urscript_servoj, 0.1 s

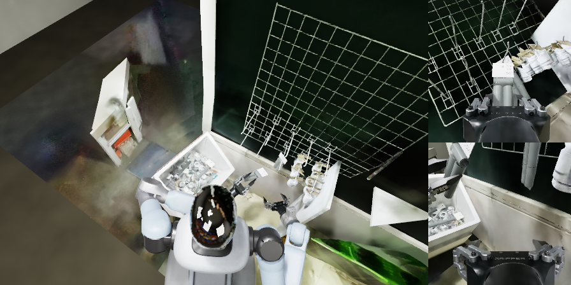R joints -110 78 71 135 17 -32 -40, 300 -325 556, 78 23 -58, 27 -96 -2, 104. L joints 10 -64 78 -112 -11 4 -57, 361 -200 671, 65 -73 20, -58 -65 -50, 42. Camera -115 -4 1821, 51 2 -86, 7 -100 1
servoj([-1.9177, 1.3682, 1.2374, 2.3563, 0.2947, -0.5614, -0.6919]) # right
rq_move(0) # right
servoj([0.1752, -1.1242, 1.3560, -1.9545, -0.1989, 0.0715, -0.9923]) # left
rq_move(152) # left

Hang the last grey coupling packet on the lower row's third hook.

servoj([0.1778, -1.2152, 1.3351, -1.9330, -0.1654, 0.1106, -1.0021]) # left
rq_move(166) # left
